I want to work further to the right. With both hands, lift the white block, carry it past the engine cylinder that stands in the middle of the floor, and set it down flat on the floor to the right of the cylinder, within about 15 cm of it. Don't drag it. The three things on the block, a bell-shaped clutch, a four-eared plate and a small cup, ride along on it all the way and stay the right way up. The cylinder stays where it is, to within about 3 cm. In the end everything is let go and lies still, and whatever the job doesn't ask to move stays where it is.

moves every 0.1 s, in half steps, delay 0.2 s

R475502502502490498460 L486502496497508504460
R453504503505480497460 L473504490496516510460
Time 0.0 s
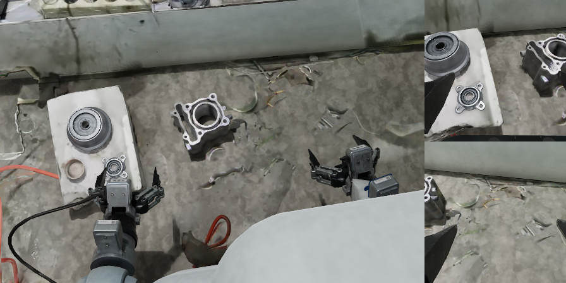C576 R565740313477560577595498530102e612662177 L460736299499556583600499502101e459662151

R433504504507474495460 L456506485494520513460
R424506505507472495460 L454510483494522515460
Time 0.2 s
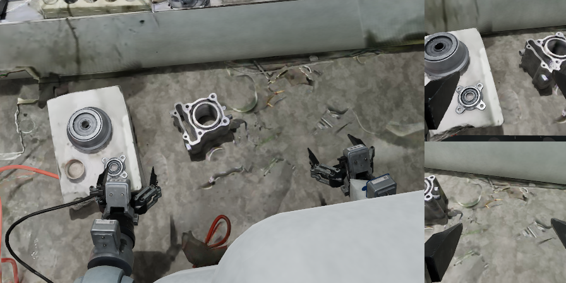C576 R559741314472559576592495539067e614663179 L457737298503558582600503494067e453660151

R431506503507474497460 L457508487494518513460
R435506504507474497460 L460510486494520513460
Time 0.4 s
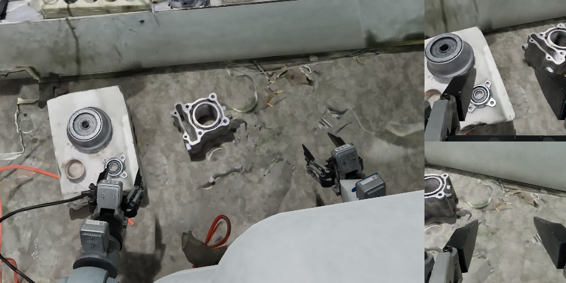C576 R553741314467558574589493545049e616665182 L453737297506559580599507488050e448659151

R429508503507472495467 L456510485494522513466e429470511
R435506504507476495481 L455512487494520513480
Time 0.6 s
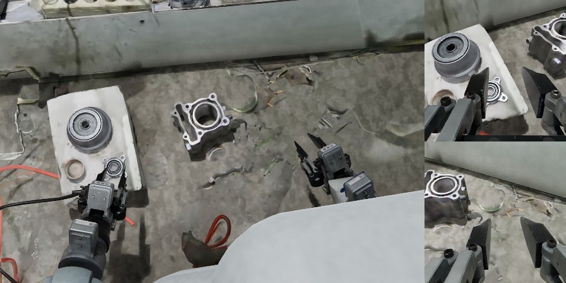C576 R545742315460557572583489555013e618668187 L449738295510561578597511479014e440655152

R435506502507474497495 L457512487494520513494
R429508503507472495500e518526555 L455512487494522513500
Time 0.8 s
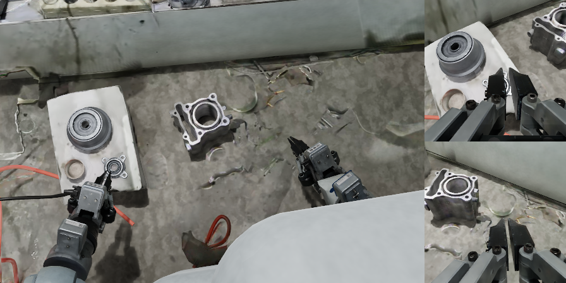C576 R540742315456556570579487560000e619669189 L445739294512563577595515474000e436653153

R437508504505474495500 L455510489494518513500
R433508502505474495500 L457512489494518513500
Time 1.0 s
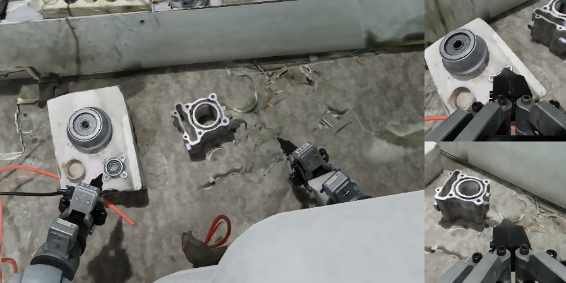C576 R532743315449555566571484568000e621673196 L441740293515565574591519464000e429650155

R431510503507472495500 L457512489494522513500
R435510502507474497500 L455512491494520513500
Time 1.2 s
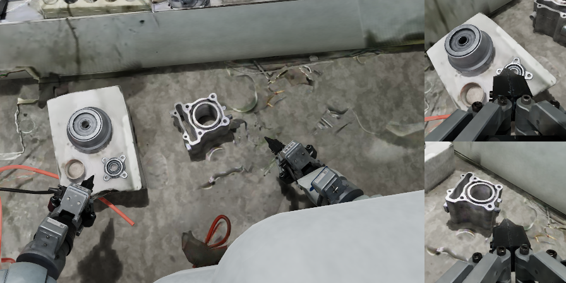C576 R527743315445555563566482573000e622675200 L438740292517567572589521459000e425648157

R437510504507474495500 L455514491494520513500
R431512503507472495500 L455514491494522513500
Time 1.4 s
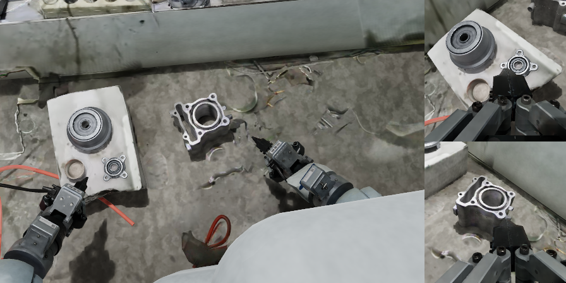C576 R518745316439554558557478580000e622678206 L433741292520570569583525451000e419645160

R437510504507476495500 L455514493494518513500
R439512503507476495500 L454514495494518513500
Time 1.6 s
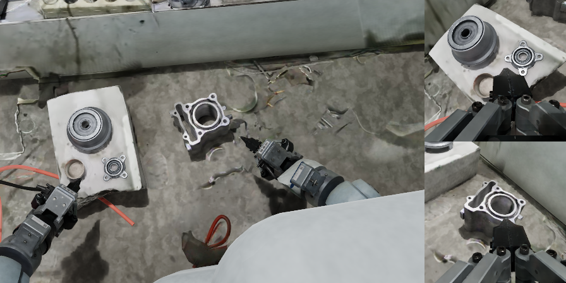C576 R512745316435554554548475584000e621681212 L429743291522572566578528444000e415643162

R429512501507472495500 L456516495492522513500
R437510502507474495500 L456512499494520513500
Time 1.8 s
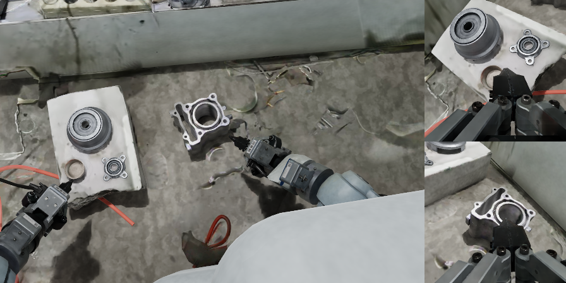C576 R507746316432554550543473586000e620683216 L426744290523574564574529440000e412642164

R437512504507474495500 L455514503496520514500
R431514501507472495500 L455518503494522513500
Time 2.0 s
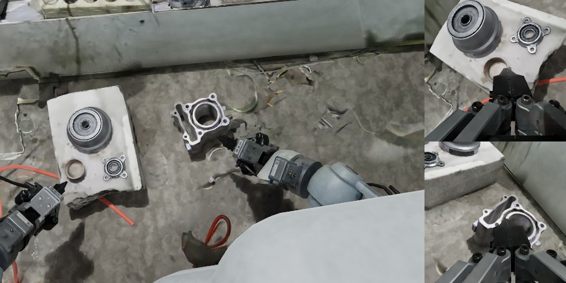C576 R501747316429554545534470589000e618685222 L422745290524576560568531433000e408640168

R435512504505476497500 L457516503494518511500
R437514502505476495500 L459516506494518511500
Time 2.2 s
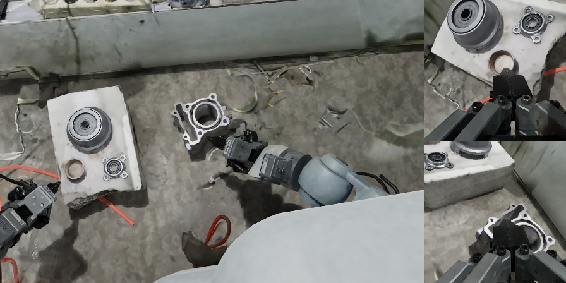C576 R494749316426554539524467591000e616687228 L418747291526578557561533428000e405638171

R431518501507472495500 L458520508494522513500
R437514502507474497500 L460518512494520513500
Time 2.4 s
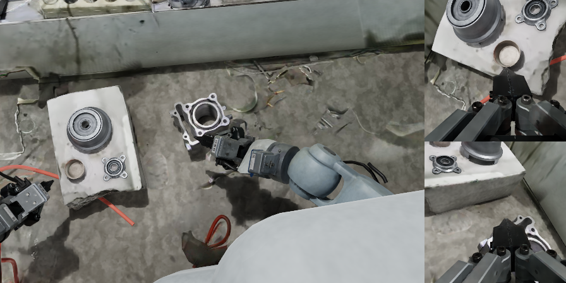C576 R488750316424555534516465592000e613690234 L414748291526580554555533423000e401637176

R441520503507474495500 L462520512494518513500
R439522501507474493500 L465520515494520513500
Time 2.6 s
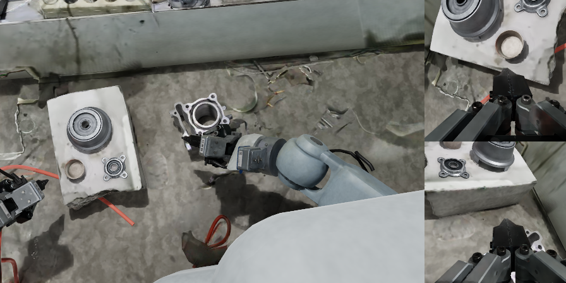C576 R481751317421555527507463593000e609691240 L410750292526582550547535419000e398636180

R441518501507476495500 L465518517494518511500
R465512501503486496500 L478512511497510506500
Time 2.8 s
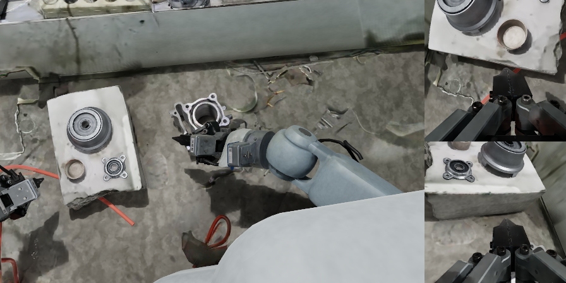C576 R473753316420556520495460591000e605693247 L406752294526585546537535414000e395635186

R475514502503490496500 L484510510497508506500
R474514500503488496500 L486512510497510506500
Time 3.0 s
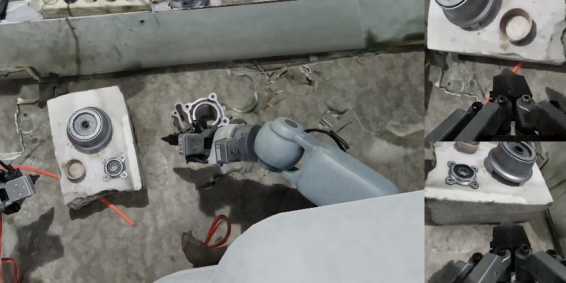C576 R471754317419556518491459591000e603693250 L405753295526586545535535413000e394635188

R470510499502488498500 L486508514499510506500
R476510500502490498500 L486508510497508506500
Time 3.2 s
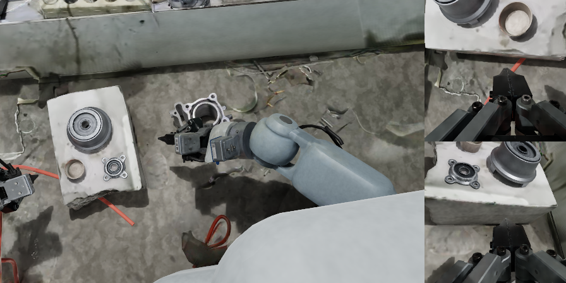C576 R467756317419557514486458590000e600693253 L403754296526587542530535411000e394636191

R482510499502492498500 L491506507497506504500
R484508500502492498500e495494532 L491504509499504504500
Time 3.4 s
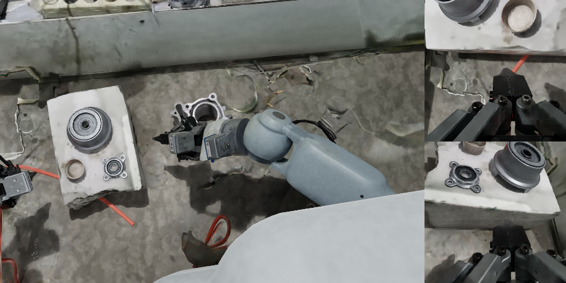C576 R466756317419557513484458589000e598693255 L403755297525588541527534410000e393637192

R486506498502494498500e497492532 L493506505499504504500
R488506500502494498500 L495506505498504502500
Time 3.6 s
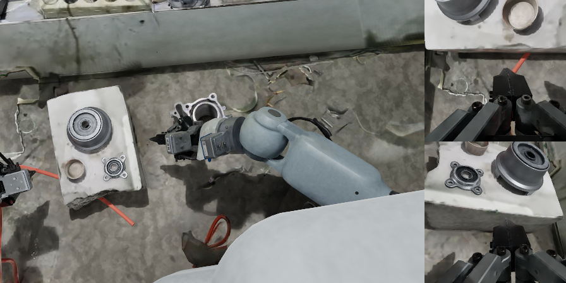C576 R463757316419558511481457588000e597693258 L402755298525588540525534409000e393638193

R488508500500494498500 L493506505498504502500
R488506500 L493504507
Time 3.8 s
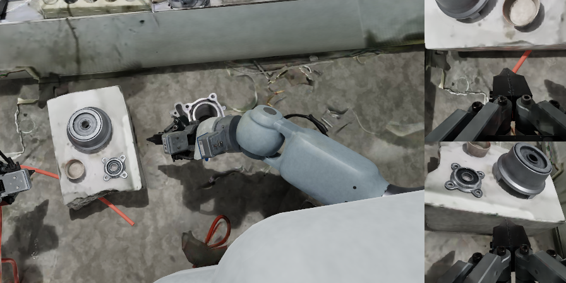C576 R463757316419558510480457588000e597692260 L402756298525589539524534409000e393639194

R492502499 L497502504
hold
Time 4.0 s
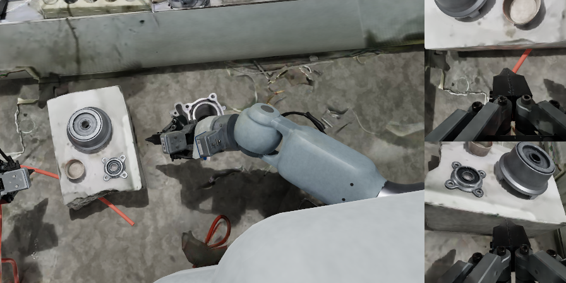C576 R462758317419558509478457587000e596692261 L401756299524589539523534409000e393639194

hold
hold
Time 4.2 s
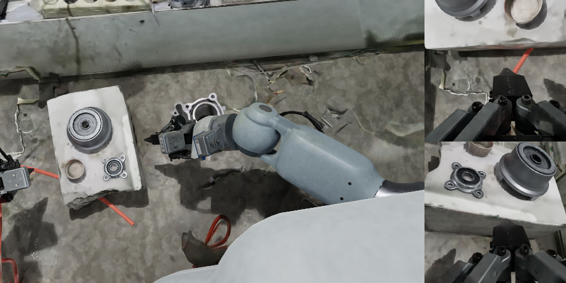C576 R461758317419558509478457587000e596692261 L401756299524589539523534409000e393640194

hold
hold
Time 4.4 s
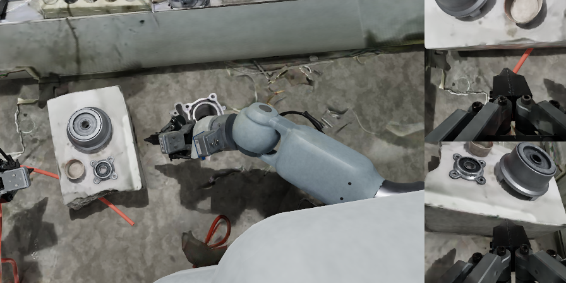C576 R461758317419558509478457587000e595692261 L401756299524589539523534409000e393640194

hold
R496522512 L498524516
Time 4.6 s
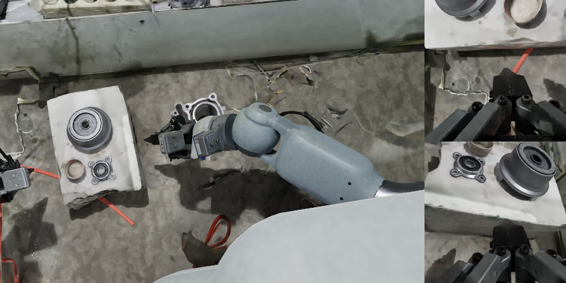C576 R461758317419558509478457587000e595692261 L401756299524589539523534409000e393640194

R492546525502498500500 L497548534
R496544526 L497544532
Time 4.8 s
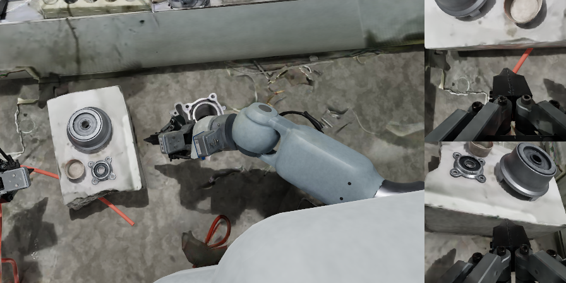C576 R461759317419558508478457587000e594693262 L400758300524589539522534408000e394643195

R496548526 L495542536502500500500
R488552528 L494550540
